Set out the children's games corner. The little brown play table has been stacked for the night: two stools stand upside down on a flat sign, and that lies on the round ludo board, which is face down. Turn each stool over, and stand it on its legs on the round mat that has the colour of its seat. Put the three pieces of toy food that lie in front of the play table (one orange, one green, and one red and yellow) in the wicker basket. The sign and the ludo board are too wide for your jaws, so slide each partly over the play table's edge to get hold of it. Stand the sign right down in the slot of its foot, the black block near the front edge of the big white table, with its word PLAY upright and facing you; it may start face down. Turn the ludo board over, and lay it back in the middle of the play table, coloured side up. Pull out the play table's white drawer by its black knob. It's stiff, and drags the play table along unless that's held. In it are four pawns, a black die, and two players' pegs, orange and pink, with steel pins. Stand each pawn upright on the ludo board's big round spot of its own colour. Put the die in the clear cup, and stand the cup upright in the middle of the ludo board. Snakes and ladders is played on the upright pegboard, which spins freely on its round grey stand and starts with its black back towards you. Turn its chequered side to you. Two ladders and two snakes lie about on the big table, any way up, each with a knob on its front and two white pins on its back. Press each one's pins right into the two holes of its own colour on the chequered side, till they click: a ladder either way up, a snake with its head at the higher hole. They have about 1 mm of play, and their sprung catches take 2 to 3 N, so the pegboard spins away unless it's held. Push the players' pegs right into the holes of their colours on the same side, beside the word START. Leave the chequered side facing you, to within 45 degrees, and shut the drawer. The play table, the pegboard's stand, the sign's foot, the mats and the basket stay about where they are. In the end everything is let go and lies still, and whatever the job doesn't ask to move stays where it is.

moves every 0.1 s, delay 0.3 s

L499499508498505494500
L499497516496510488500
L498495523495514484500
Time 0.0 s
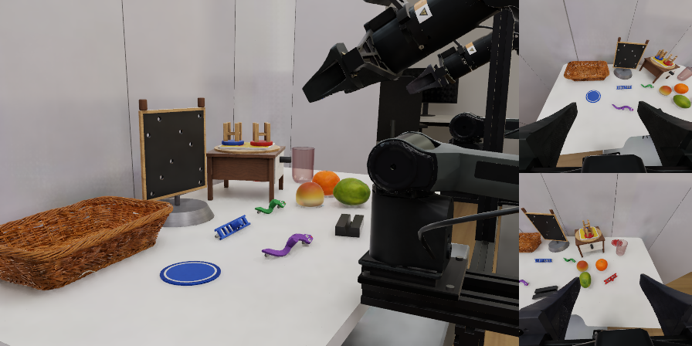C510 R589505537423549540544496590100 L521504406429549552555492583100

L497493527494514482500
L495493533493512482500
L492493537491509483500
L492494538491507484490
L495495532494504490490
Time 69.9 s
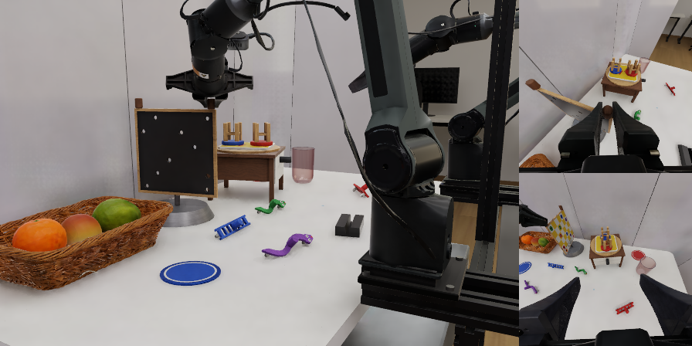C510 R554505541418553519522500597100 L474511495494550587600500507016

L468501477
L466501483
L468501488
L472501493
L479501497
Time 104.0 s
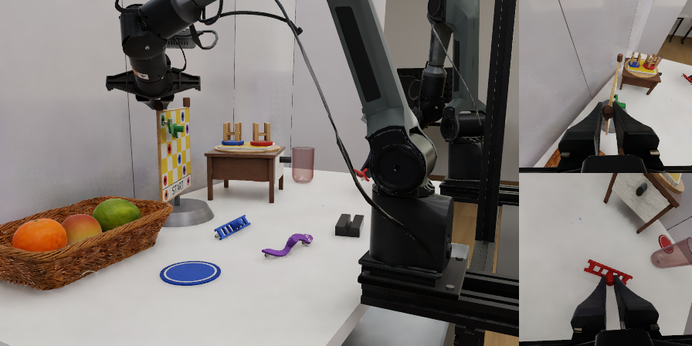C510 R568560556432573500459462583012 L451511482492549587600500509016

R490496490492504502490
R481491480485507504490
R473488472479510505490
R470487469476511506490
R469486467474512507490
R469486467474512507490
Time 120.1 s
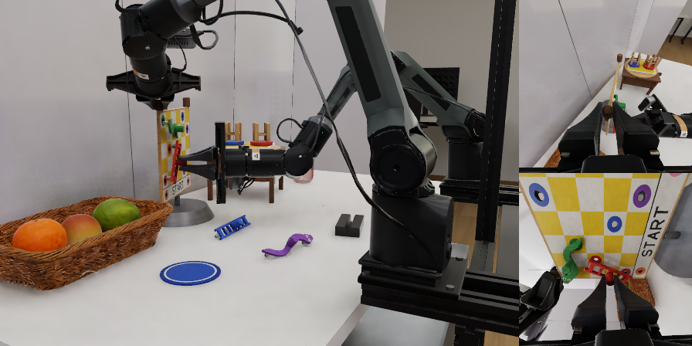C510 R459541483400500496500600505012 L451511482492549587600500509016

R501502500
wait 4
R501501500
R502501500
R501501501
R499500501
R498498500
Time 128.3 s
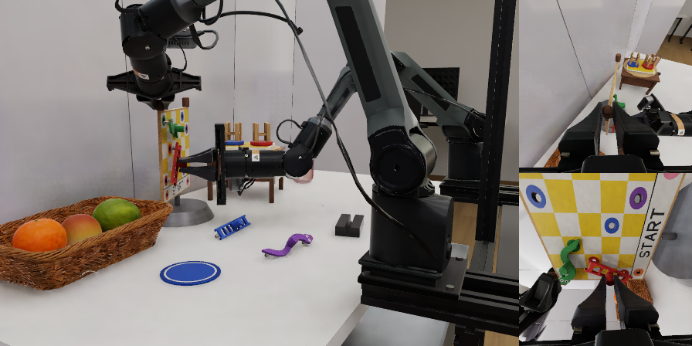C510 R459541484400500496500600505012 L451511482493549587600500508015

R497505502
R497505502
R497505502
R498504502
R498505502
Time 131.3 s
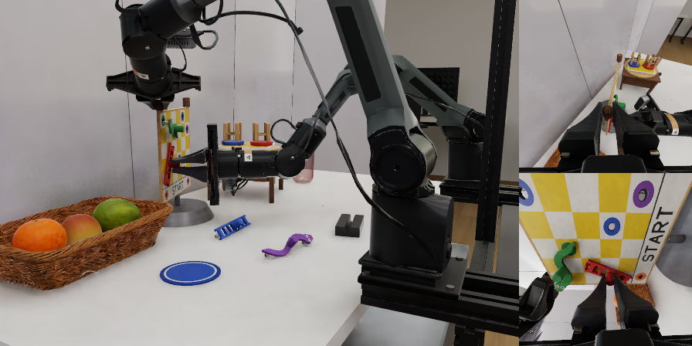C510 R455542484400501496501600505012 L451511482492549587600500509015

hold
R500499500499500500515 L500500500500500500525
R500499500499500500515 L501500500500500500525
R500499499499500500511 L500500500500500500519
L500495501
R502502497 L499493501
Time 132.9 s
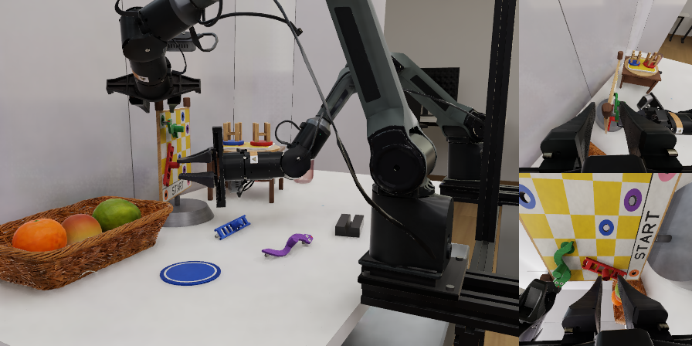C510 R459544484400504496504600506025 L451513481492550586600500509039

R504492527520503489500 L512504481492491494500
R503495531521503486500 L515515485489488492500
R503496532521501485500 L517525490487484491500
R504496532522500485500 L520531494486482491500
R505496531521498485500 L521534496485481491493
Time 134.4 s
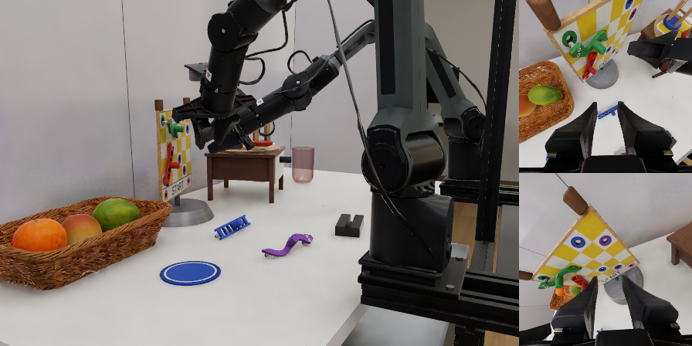C510 R468535509413549499533560573039 L475529472476583550580488559033

R499484513511487498500 L513532498491489494500
R498481513511486499500 L515535497489488494500
R497480514510485500500 L516538497489487494500
R498482511508487501500 L514534497490489495500
R498480511508486502500 L514534498490489495500
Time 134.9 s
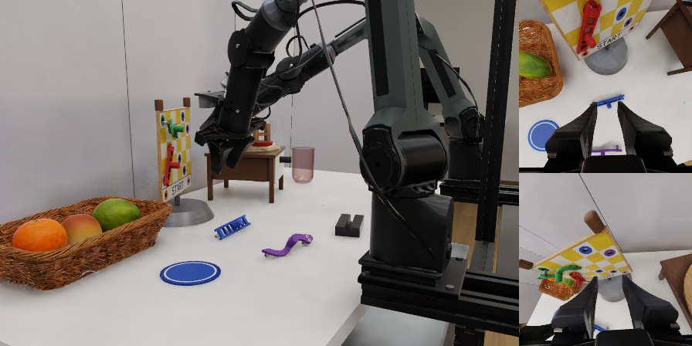C510 R468530515418556490519543588039 L482543472476592532564491576033

R497478510508485502500 L515536499489488494500
R497480509507487502500 L513531499490489495500
R497480509508485504500 L507520498493493498500
R497480509509482505500 L500510499497497500500
R496478509511479506500 L497504500
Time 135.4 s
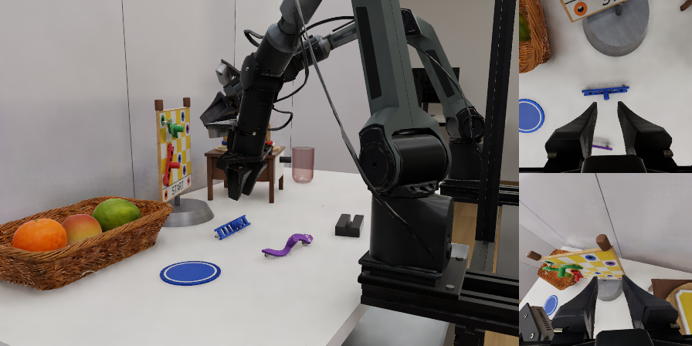C510 R467523519420557481501532595039 L490556471481597515550496587033

R496479508510479507500 L497504500
R498488506507486505500 L497504500
R498489505505487505500 L497504500
R498489503505488505500 L497503500
R498488503505487506500 L498501501
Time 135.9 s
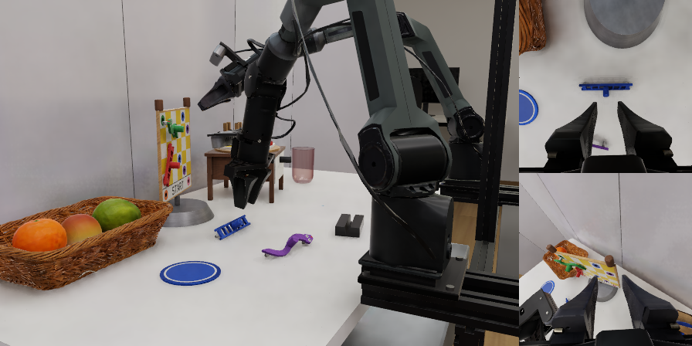C510 R465514522422555470477518595039 L491559471483598511545498589033

R499492503503491504500 L498500501
R499494503502492504500
R499494502502493504500
R499492503502492504500
R499491503503492505500
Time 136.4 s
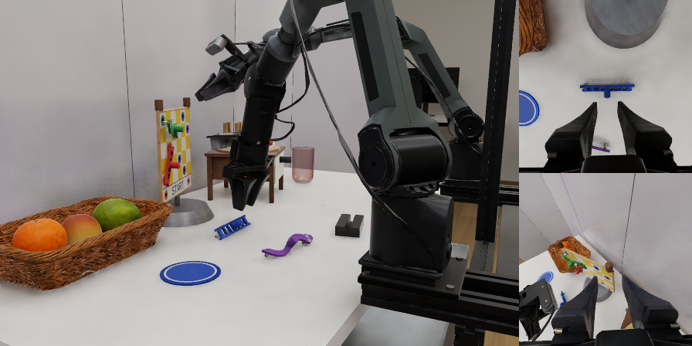C510 R465509524424552462460507591040 L491560470482598509546500589033

R499491503503492505500
R499494502501494503500
R499497501500497502500
hold
hold
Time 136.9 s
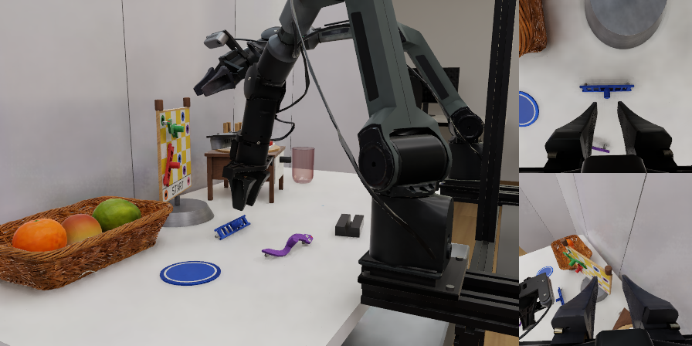C510 R464506525425550457450499587040 L491560471482598510546500589033

hold
R493505497 L498510501500500501500
R486510492 L495519503501500503500
R482513489 L494523503
R481512486 L496524501
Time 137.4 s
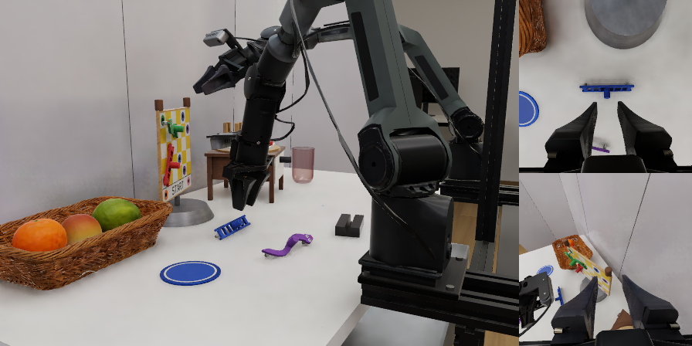C510 R464506525425549456449498586040 L491560471482598510546500589033

R484510488 L498520500
R486508491 L498517499
R491505496 L499511498
R494502499 L499506498
R497500500 L500502497
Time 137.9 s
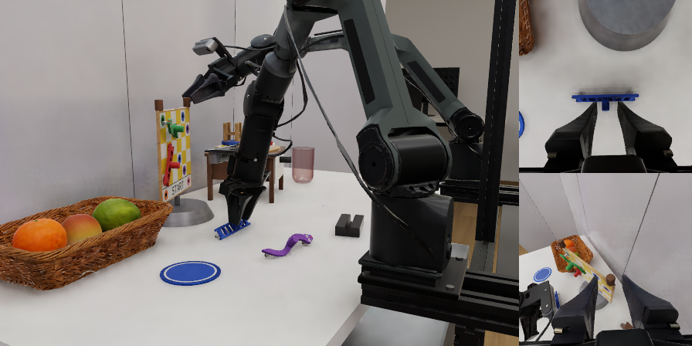C510 R458511521425549455448500585040 L488568473479597511546500589033

R498499500 L500501498
R498499500500500500460 L500501498499500500467
R498499500500500500460 L501501497499500500467
R499500500500500500475 L501501498500500500482
R500500500500500500485 L501501498500499500489
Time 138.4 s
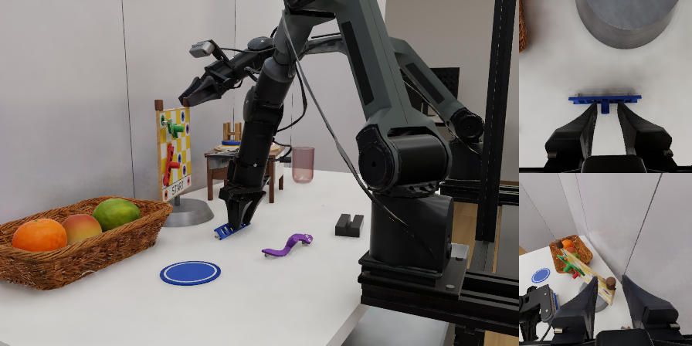C510 R456512520425548455448500585032 L488570473479597511547500588025

R500500500500500500485 L501501498500500500489
R501500500500500500485 L501501498500500500489
R500500499 L501501498
R500501499
R500500499
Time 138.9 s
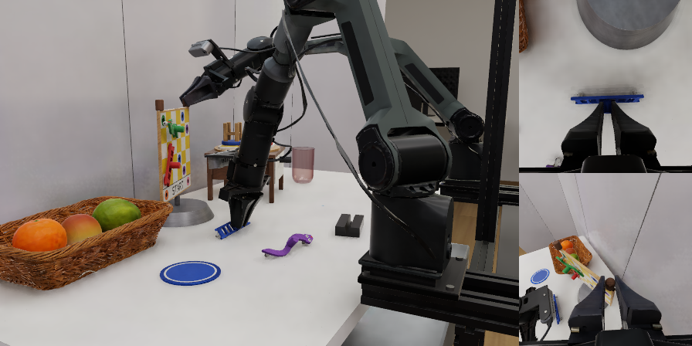C510 R456512520425548455448499586016 L488570473479597511546500589012

R500500500
R509501496 L501492498
R516502494 L501486498
R519502493 L501482498
R517502492 L499479501
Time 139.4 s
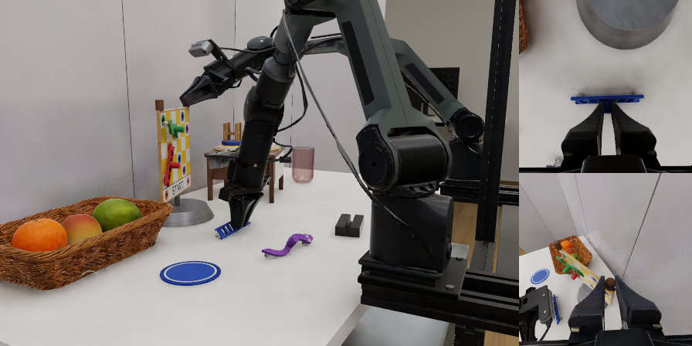C510 R456512520425548455449499586016 L488570473479597512547500588012

R514502492 L499480503
R512502493 L499481504
R510502493 L498482506
R509502493 L498482506
R509502494 L498483506
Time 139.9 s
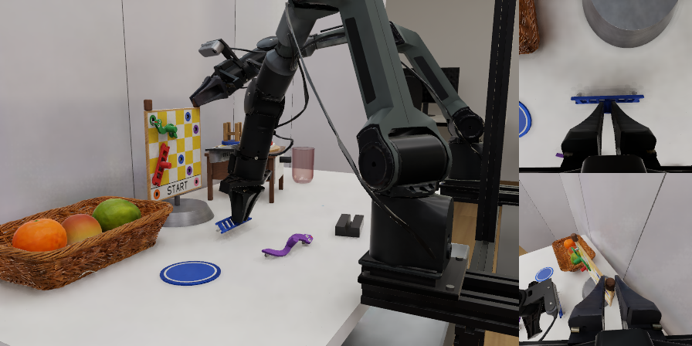C510 R462512518424548456449499586016 L489566471479597509547502588012

R507502495 L498484506
R505502496 L498486506
R502502498 L498488506
R501502499 L499490506
R501502499 L498490506
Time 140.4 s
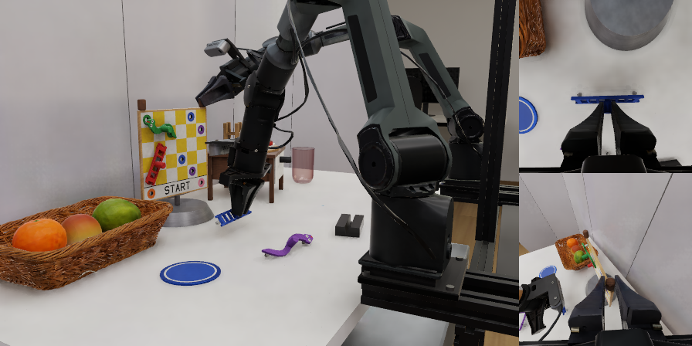C510 R466512516425548455449500586016 L489563471479597509547502588012

R501502499500500499514 L498490506
R501502499500500499506 L499492505
R500502499 L499496503
hold
hold
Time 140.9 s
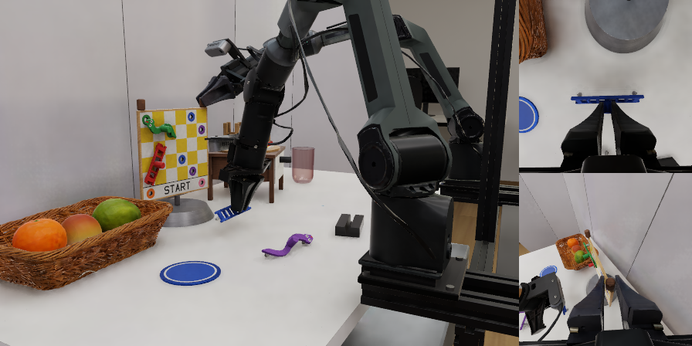C510 R466512516425548455449500586021 L488561472479597510547501588012

hold
hold
hold
hold
R500499501500500501479
R500500501500500500479
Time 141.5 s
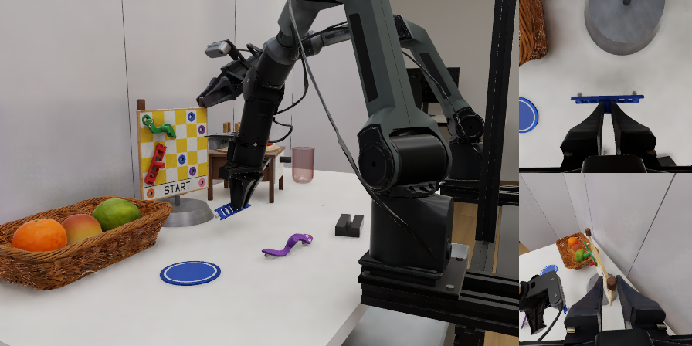C510 R466513515425549455449500586022 L488560472479597511547500588012

R500500500500500500485
R500500500500500500485
R500500500500500500485
hold
hold
hold
R500501500
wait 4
L493497507507498503490
L485494513514495506490
L480491518520494508490
L478489520523493508490
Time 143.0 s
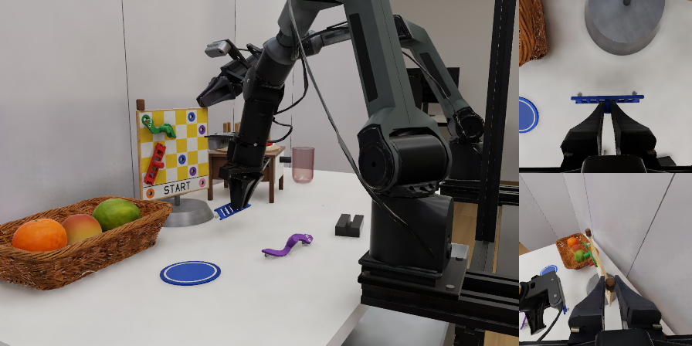C510 R466512516425549455449500586016 L488560472479597511546500589012

L480487521524494507490
L482486521525495506490
L486487518522497504490
L490488515518498503490
L491486515519499502490
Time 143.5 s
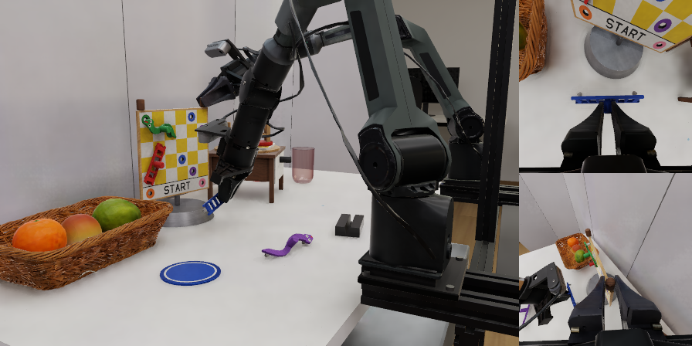C510 R466512516425549455449500586016 L481557478469590531540482590012

L490484516522498501490
L491484515521498500490
L494485513518499500490
L496485513519500499490
L496483514522500498490
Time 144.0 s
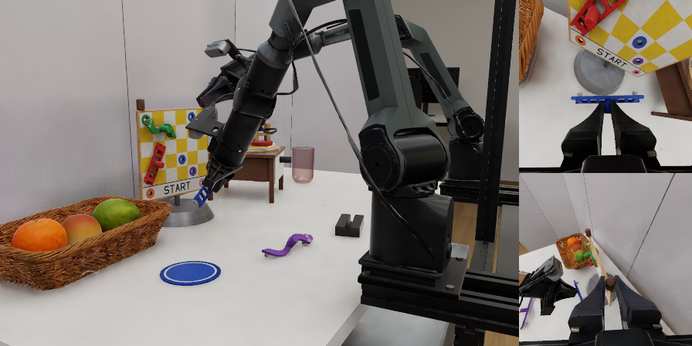C510 R466512516425549455449500586016 L475552485463575555535456583012

L496481515525501496490
L498482515525502495490
L501484513524504493490
L503485512524505492490
L505484511523506491490
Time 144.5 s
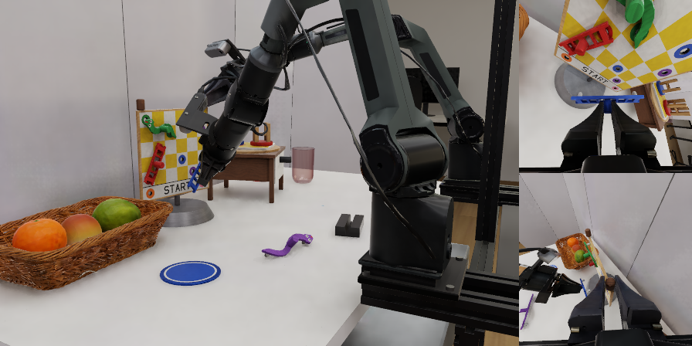C510 R466512516425549455449500586016 L471544491463556574532433567012

L507484510523507490490
L506486510520507490490
L503487510518507491490
L500491510512506494490
L499494510508505497490
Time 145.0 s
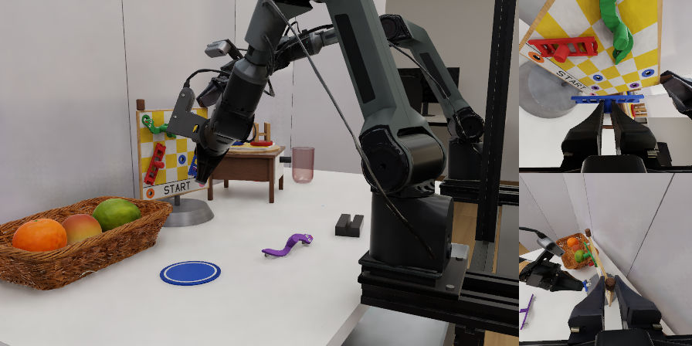C510 R466512516425549455449500586016 L470536495471533590526412540012

L499497509505503498490
L498499508503503498490
L498499507503503498490
L499500506502502499490
L501501504
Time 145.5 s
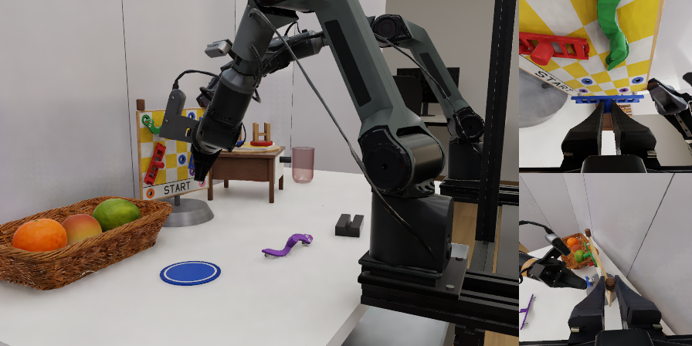C510 R466512516425549455449500586016 L468533499476522595521406527012

L503502502
L503502502
L504502502
L503501502
L503500501
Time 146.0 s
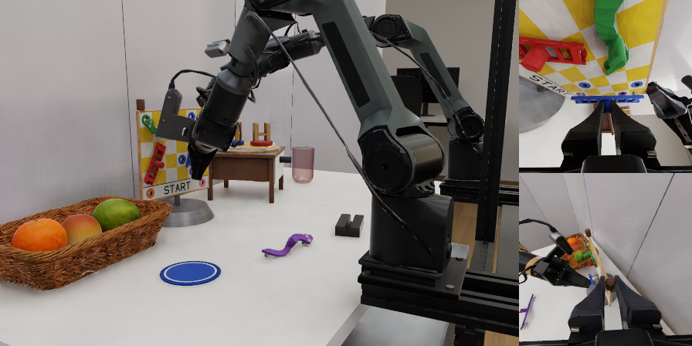C510 R466512516425549455449500586016 L467533500477521595521406526012

hold
hold
hold
hold
L499498499
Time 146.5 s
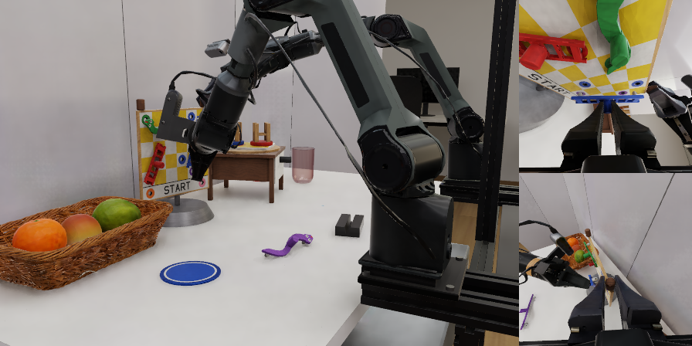C510 R466512516425549455449500586016 L467533500478520595521405525012

L498496499
L497495500
L496493501
L494493501
L493494501
L493495501
L493496501
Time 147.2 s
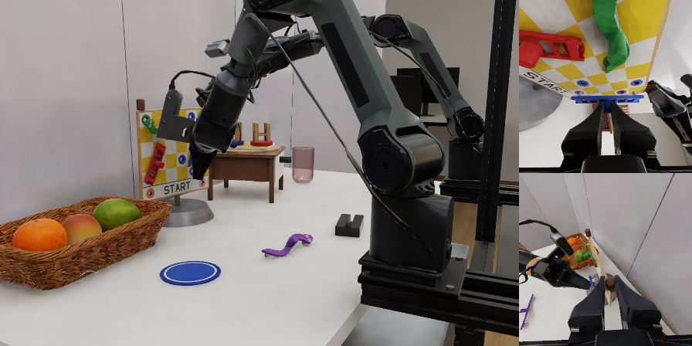C510 R466512516425549455449500586016 L468532501479520596520405524012

L494498500
L496499500
L497500499
L497501499
L497501499
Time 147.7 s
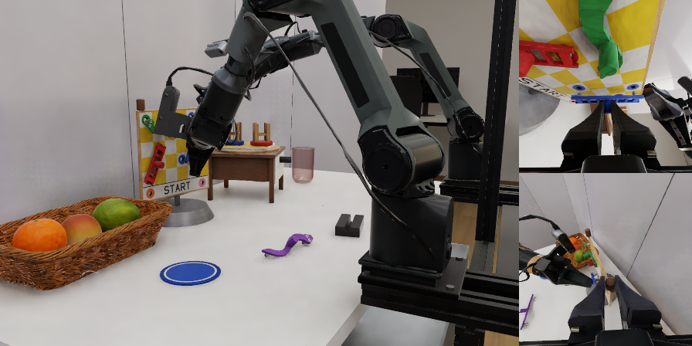C510 R466512516425549455449500586016 L466531502479519596521405523012

L497500499
L498499499
hold
hold
hold
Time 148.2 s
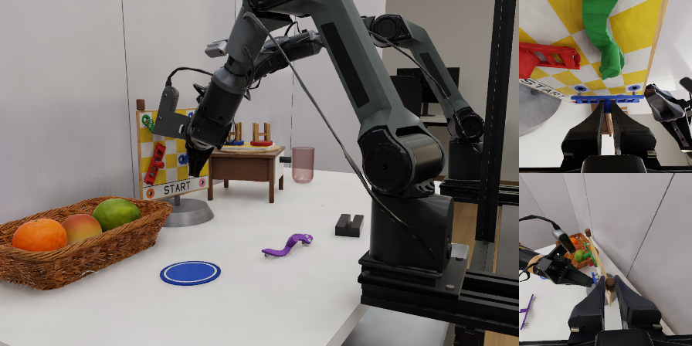C510 R466512516425549455449500586016 L466531502479520596520405525012

hold
L500498499
L500497498
L499497499
L499498500
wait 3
